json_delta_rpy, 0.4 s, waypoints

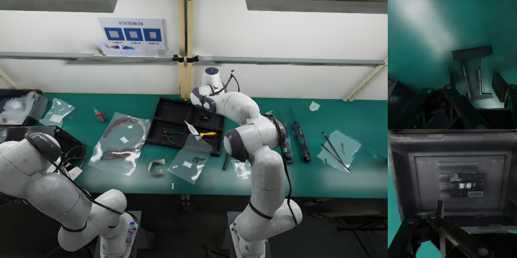R 668 -125 104, 0 0 -100, 18 98 0, 83. L 259 679 16, 14 21 -97, -84 54 0, 52. Camera -99 -24 1189, 50 -2 -87, 0 -100 2

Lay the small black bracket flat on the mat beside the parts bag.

{"right": {"position": {"x": 0.2, "y": -1.1, "z": 0.5}, "rotation": {"roll": 0.0, "pitch": 0.0, "yaw": -0.1}}, "left": {"position": {"x": -0.1, "y": 0.1, "z": 0.1}, "rotation": {"roll": 0.0, "pitch": -0.1, "yaw": 0.0}, "grip": 0.55}}
